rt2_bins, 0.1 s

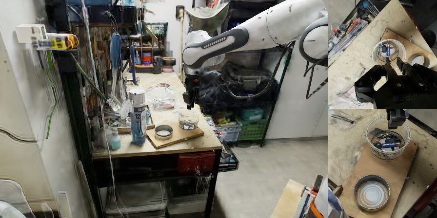R 611 -84 142, 1 1 -100, -17 98 1, 25. Camera 85 634 561, 63 -64 -44, -71 -71 1

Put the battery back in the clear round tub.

0 127 128 132 128 128 128 83
